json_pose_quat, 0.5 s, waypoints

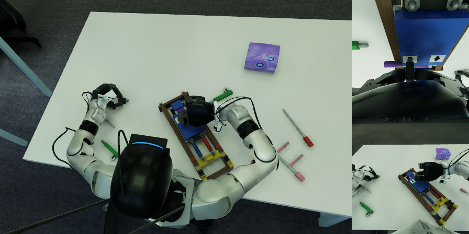R 318 -12 97, 49 41 -77, -62 78 3, 11, tips -27 77 126, -26 96 121, -56 44 53. L 366 294 12, 19 -56 -81, 95 30 1, 22, tips 23 68 122, 28 102 123, 53 40 49. Camera -98 -164 902, 42 21 -88, 20 -97 -14
{"right": {"position": [0.318, -0.012, 0.097], "rotation": [0.318, -0.304, 0.889, 0.124], "gripper": 0.011, "thumb": [-0.027, 0.077, 0.126], "index": [-0.026, 0.096, 0.121], "middle": [-0.056, 0.044, 0.053]}, "left": {"position": [0.366, 0.294, 0.012], "rotation": [0.252, 0.564, 0.766, -0.178], "gripper": 0.022, "thumb": [0.023, 0.068, 0.122], "index": [0.028, 0.102, 0.123], "middle": [0.053, 0.040, 0.049]}}

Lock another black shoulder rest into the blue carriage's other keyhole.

{"right": {"position": [0.318, -0.011, 0.090], "rotation": [0.318, -0.304, 0.889, 0.126], "gripper": 0.000, "index": [-0.027, 0.096, 0.121]}, "left": {"position": [0.364, 0.294, 0.010], "rotation": [0.249, 0.563, 0.766, -0.184], "gripper": 0.000}}
